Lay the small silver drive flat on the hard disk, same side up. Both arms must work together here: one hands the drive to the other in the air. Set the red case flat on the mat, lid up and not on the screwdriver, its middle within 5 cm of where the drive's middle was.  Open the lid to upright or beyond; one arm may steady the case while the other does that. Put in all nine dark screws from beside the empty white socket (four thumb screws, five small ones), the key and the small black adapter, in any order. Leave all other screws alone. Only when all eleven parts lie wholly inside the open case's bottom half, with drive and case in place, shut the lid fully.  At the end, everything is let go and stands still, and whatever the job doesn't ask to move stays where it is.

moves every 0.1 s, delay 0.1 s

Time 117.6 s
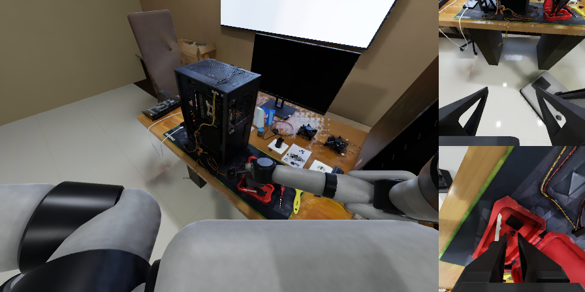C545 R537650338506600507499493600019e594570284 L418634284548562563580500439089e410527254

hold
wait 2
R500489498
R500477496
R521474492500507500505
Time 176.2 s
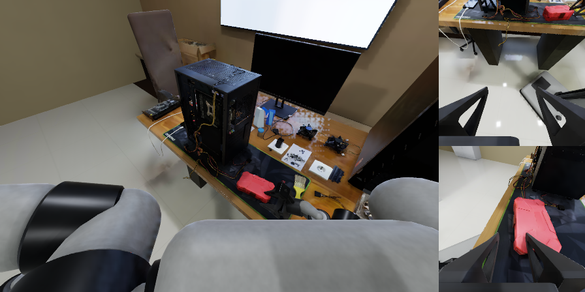C545 R544643319425548546548491587049e621560247 L418634284548562563580500439089e410527254

R530478511
R542475520
R541480519
R534485514
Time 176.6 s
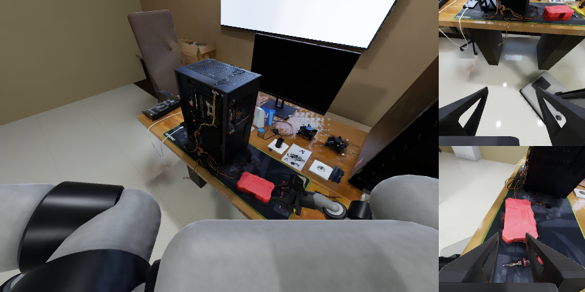C545 R553636321425549545548493588049e623550250 L418634284548562563580500439089e410527254

R516491507
R505496504
R500498502
R500498502
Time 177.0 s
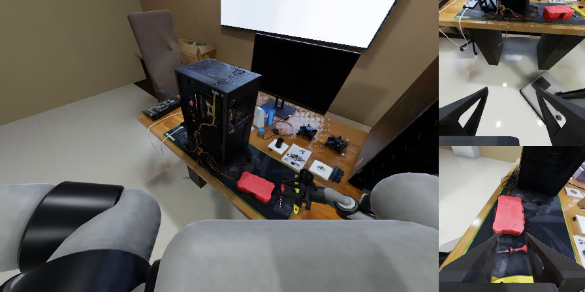C545 R561633325426550545548492588049e624545252 L418634284548562563580500439089e410527254

R500498502
R500497502
R500498502
hold
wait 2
